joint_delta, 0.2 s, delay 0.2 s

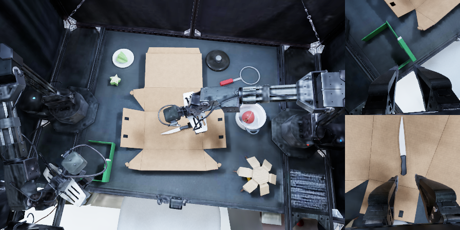R joints 0 16 6 5 57 -24, -15 -19 80, -7 16 -98, 93 37 -1, 31. L joints -71 1 18 20 86 -136, -258 304 150, 32 -26 -91, -52 -85 6, 29. Camera -243 30 897, 29 2 -96, 10 -99 1

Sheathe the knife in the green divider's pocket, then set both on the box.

R509496502501492503499 L587522452433512439501
